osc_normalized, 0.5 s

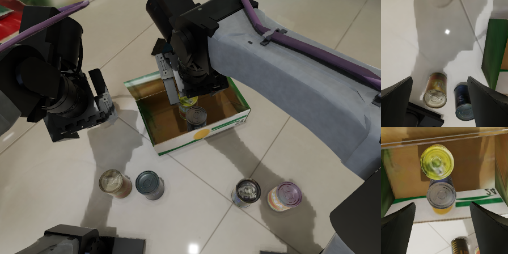R 341 37 149, 41 14 -90, 36 -93 2, 72. L 244 244 160, 35 22 -91, 49 -87 -3, 72. Camera 50 4 577, 44 7 -90, 8 -100 -4

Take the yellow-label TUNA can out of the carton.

[0.108, 0.076, -0.188, -0.009, 0.018, 0.052, -0.66, -0.002, 0.000, -0.001, -0.007, -0.010, -0.002, -0.64]
